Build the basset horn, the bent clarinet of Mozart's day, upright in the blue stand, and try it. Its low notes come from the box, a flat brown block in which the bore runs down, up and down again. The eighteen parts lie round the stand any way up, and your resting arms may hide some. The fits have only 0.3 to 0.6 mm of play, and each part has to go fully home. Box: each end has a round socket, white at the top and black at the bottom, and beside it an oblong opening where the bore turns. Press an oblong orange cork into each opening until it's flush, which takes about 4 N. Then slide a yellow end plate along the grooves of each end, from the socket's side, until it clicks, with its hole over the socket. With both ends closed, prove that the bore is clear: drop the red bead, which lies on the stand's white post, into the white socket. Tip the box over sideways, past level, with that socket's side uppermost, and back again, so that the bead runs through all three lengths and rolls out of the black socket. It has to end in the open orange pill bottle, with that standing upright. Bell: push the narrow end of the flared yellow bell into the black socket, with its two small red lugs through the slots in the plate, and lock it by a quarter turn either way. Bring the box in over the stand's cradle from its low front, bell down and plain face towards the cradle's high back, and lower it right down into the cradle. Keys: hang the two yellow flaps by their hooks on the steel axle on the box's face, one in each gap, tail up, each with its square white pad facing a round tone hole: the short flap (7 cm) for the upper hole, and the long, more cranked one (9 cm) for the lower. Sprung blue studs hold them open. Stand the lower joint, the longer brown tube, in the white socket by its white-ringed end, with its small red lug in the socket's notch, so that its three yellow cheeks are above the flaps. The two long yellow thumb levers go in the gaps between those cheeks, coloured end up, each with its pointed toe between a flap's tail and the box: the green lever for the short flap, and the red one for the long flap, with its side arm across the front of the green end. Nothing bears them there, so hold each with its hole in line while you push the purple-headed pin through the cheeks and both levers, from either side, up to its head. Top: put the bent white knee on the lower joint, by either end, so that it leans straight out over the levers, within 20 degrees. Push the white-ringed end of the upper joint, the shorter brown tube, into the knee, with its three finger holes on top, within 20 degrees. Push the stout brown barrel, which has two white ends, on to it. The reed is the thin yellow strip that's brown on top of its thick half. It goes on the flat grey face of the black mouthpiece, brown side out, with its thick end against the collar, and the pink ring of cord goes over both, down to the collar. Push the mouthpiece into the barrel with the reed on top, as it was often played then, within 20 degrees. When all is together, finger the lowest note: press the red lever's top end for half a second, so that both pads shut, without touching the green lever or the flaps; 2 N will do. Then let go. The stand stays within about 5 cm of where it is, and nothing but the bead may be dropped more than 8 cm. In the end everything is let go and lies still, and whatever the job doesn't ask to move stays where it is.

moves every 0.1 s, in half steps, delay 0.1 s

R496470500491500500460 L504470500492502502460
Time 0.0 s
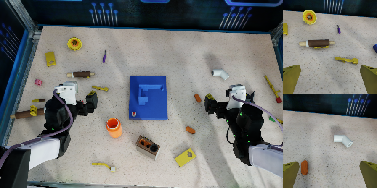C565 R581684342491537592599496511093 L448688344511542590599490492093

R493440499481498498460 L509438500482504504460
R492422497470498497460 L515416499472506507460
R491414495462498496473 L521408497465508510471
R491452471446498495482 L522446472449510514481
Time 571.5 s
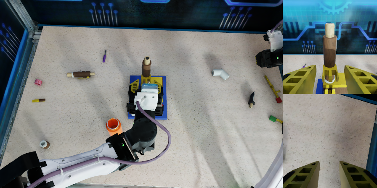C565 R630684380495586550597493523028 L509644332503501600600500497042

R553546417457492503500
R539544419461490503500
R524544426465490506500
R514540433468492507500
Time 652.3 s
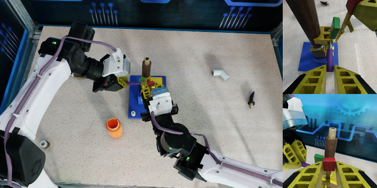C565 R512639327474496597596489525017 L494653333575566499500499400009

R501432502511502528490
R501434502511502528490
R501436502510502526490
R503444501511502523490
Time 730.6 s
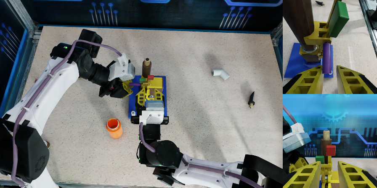C565 R512639323500484599600499500025 L498660331577563491499487401017

L491492509512498497500
L489488510513498496500
L488486512513498496500
L488486512513498496500
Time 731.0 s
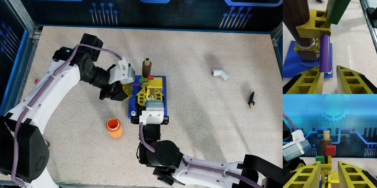C565 R512639323500484599600499500025 L498663330577563491499487401017

L486486513513498496500
L486488511513496496500
L484490512512496497500
L485488514512496497500
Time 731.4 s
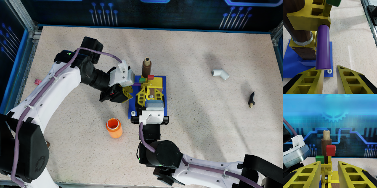C565 R512639323500484599600499500025 L497667330577563490498487401017

L485484516513496496500
L485486516513496496500
L485490514513496496500
L485488514513496496500
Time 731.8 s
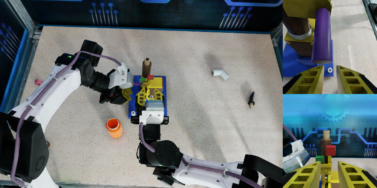C565 R512639323500484599600499500025 L497670330577563491499487401017

L485488514513496496500
L485486516513496496500
L485486516513498496500
L485486516513498496500
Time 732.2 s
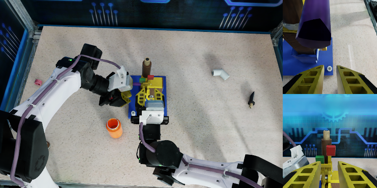C565 R512639323500484599600499500025 L496673329577563491499487401017

L485488516513498494500
L485492516511496495500
L487494515509496496500
L487494515509496496500
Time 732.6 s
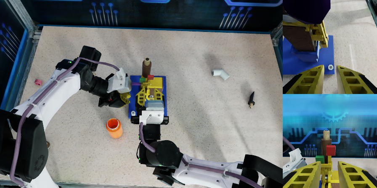C565 R512639323500484599600499500025 L495675329577563491498489401017

L488494517509496496500
L487498515509496496500
L487502511507496497500
L486506509505496497500
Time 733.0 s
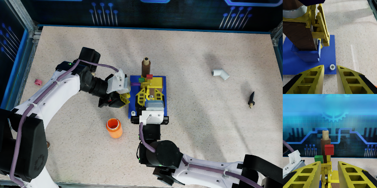C565 R512639323500484599600499500025 L495677330578562493498491400017

L485506510
L482510509502496504500
L480516505501496506500
L480516505501496506500
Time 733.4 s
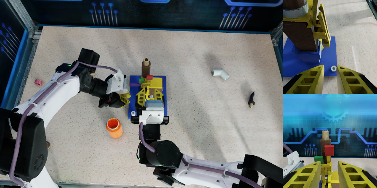C565 R512639323500484599600499500025 L495677330580559494497493400017

L480514505499496507500
L482514504499496507500
L482514504499494507500
L482514504497494508500
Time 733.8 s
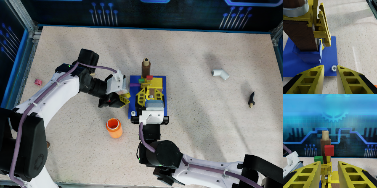C565 R512639323500484599600499500025 L495677331581559494497494400017

L481514502497494508500
L483512502497494508500
L487508502497496508500
L497486504
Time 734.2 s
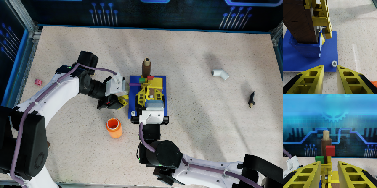C565 R512639323500484599600499500025 L493682330578563495499492400017

L503472505504500494500
L505470506505500491500
L507472505505500493500
L507472505505502493500
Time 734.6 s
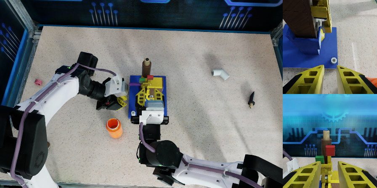C565 R512639323500484599600499500025 L491683330576564494500491400017

L509472505505502493500
L509474505505502493500
L505480502504502494500
L504486500
